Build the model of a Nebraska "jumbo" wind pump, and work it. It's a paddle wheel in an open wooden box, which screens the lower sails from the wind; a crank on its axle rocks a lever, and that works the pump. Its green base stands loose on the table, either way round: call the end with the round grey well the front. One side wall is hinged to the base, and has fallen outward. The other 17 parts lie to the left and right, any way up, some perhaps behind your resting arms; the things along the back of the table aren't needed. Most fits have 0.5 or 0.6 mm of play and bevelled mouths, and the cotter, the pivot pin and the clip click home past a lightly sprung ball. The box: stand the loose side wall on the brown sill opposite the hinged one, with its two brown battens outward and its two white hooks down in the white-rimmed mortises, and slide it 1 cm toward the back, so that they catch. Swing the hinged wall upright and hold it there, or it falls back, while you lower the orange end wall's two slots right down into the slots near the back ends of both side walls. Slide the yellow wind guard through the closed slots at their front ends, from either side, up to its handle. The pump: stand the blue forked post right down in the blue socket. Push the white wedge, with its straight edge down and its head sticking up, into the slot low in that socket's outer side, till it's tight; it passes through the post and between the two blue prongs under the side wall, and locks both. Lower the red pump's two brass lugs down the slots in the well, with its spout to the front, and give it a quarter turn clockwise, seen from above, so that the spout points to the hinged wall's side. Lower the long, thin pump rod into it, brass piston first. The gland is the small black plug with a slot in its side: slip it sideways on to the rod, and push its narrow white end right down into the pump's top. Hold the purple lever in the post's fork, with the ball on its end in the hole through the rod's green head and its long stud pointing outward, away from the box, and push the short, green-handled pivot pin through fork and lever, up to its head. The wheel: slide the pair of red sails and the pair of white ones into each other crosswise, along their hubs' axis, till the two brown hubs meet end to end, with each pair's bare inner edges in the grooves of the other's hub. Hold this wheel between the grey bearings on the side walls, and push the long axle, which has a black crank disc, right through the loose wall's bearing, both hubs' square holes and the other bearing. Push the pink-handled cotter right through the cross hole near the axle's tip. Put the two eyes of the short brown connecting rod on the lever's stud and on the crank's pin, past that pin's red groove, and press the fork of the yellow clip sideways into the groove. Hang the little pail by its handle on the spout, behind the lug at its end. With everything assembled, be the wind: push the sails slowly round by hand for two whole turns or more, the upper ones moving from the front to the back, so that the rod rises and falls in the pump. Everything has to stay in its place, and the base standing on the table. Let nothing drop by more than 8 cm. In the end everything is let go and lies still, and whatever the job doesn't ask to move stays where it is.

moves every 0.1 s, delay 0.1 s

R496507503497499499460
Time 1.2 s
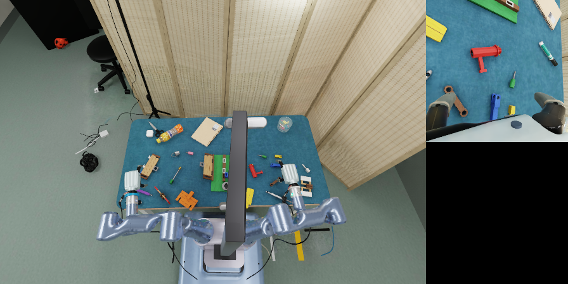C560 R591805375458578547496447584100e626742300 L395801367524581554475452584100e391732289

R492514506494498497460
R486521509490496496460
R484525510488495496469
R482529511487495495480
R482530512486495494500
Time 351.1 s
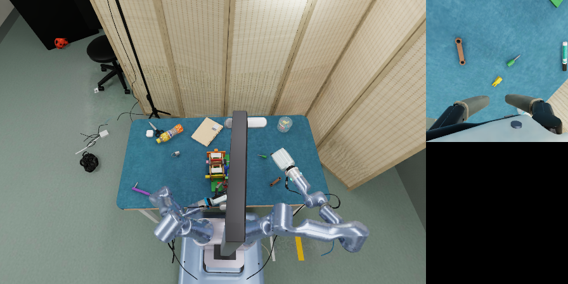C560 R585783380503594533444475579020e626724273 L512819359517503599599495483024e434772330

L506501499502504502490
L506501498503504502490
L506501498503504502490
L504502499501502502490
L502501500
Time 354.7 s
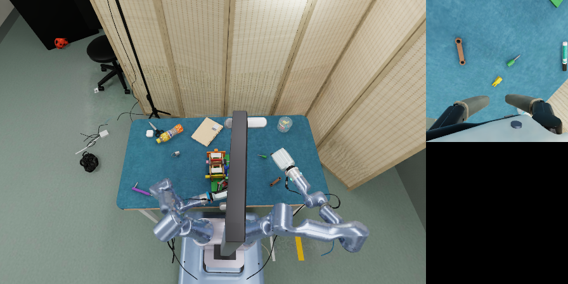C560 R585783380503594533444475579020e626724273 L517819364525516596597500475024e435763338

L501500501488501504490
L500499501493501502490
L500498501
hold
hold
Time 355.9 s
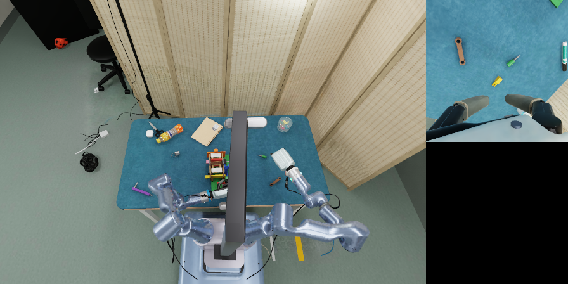C560 R585783380503594533444475579020e626724273 L516819364524525594597500475024e434758341

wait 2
L500503501498499500490
L500505502496498500490
L500506501497498501490
L500506499
L501506498
L500507499
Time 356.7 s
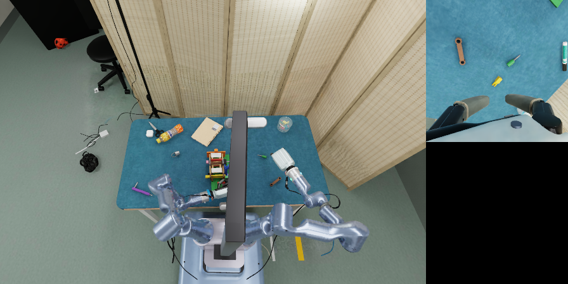C560 R585783380503594533444475579020e626724273 L516821365521528594598500478024e434759341

L500506499
L499505499
L499505498
L499505498
L499505498
L499505498
L499505498
L499505498
L499505498
L499505499
L499505498
L499505498
L499505498
L499505498499501501516
L499505498499501501516
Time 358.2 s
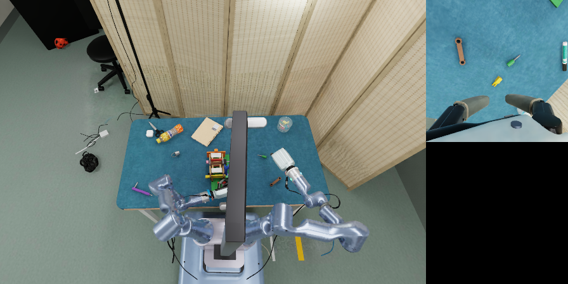C560 R585783380503594533444475579020e626724273 L517821365522527594598499478024e435760340

L499505499500500501514
L500500500501500500505
L501497501
L501496501
L501496501
L499495495
L498493489
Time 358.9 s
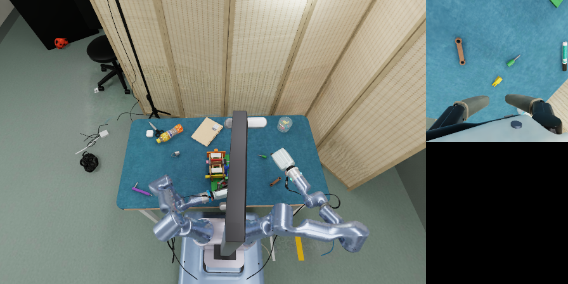C560 R585783380503594533444475579020e626724273 L516823364522528594597501477030e435760340

L498494491
L498494493
L498494494
L498494493
L498494494
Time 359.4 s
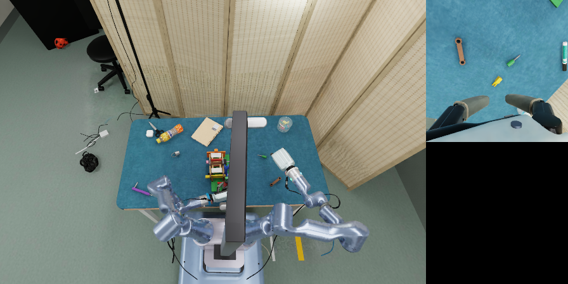C560 R585783380503594533444475579020e626724273 L515822359522529593597501477030e433760339

L498494494
L498495494
L499495494
L499495497
L500496500
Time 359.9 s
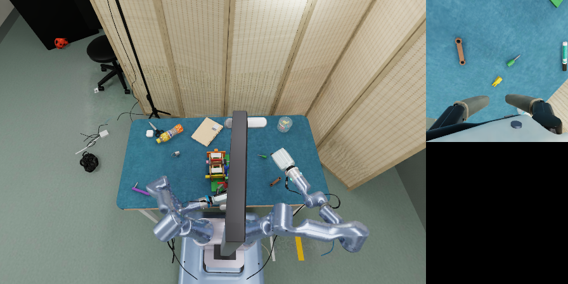C560 R585783380503594533444475579020e626724273 L515821356522529593597501477030e432761339

L500496501
L500496501
L500496501
L500496501
L500496501
L500498501
hold
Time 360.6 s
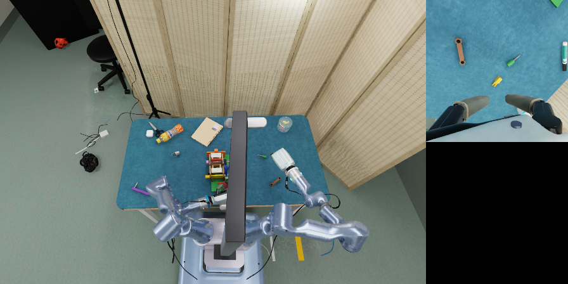C560 R585783380503594533444475579020e626722273 L515820356522528593597500477030e431760339

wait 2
R499488504498499500508 L488494504496496497500
R498477507495498500508 L475488507492491494500
R499475515492498498506 L467485509490489493500
R502482520489499497500 L466485509489489493500
R503488518491500498500 L474488507493491496500
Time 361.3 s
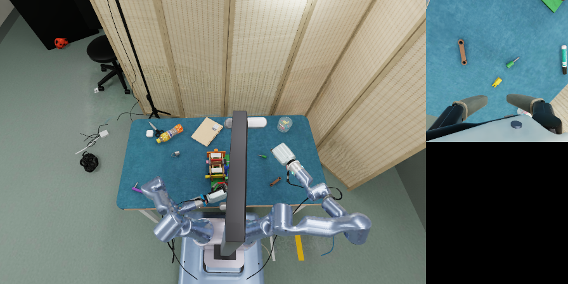C560 R584776384501597523444481581024e625713279 L505816358514537592599490489030e425758337

R506505519491502496500 L474488507493491496500
R508523521488506496500 L470488508490490494500
R504522517489506499500e515549519 L473489509493492495500
R502521516492507498500e511555520 L475489507494492496500
R506526518493508497500 L474488506492491495500
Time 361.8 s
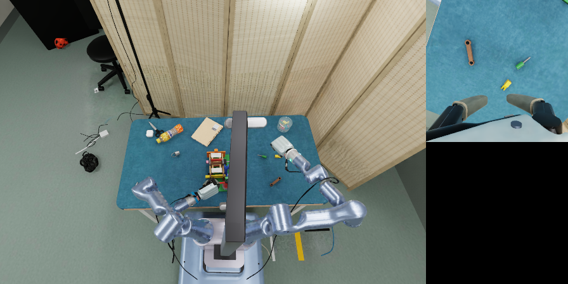C560 R587782394506600503451500587024e626717295 L491810362504550587598479507030e416751334

R506527518493508497500 L474488507492491495500
R504527517493510497500 L471487509492491495500
R504530518492512496500 L467486509490489494500
R504524514494509497500 L473488508493491496500
R502521513496509497500 L473489508493491496500
